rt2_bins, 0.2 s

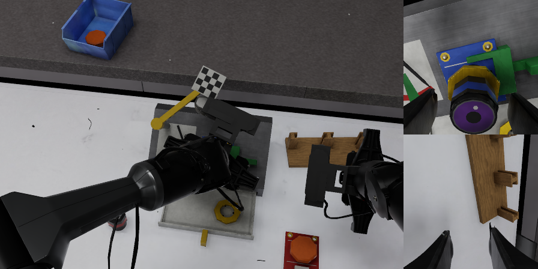R 429 -232 112, 57 1 -82, 82 1 57, 31. L 427 5 105, 57 2 -82, -23 -96 -18, 61. Camera 18 -46 758, 57 10 -81, 18 -98 0

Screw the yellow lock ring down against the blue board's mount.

0 128 128 128 128 128 128 179 130 128 124 128 128 128 97
